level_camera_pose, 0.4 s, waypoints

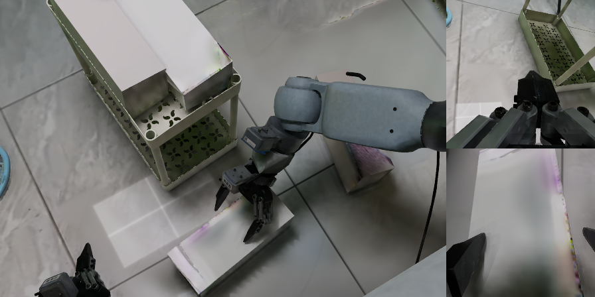R 14 1109 235, -42 68 -60, -61 28 74, 93. L -235 967 164, -9 47 88, 88 -38 29, 0. Camera 1185, 0 94 34, 100 0 0
R504777309458568440439528574093 L441742291491547588588462529000

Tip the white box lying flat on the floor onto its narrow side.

R506779307458568440440529574093
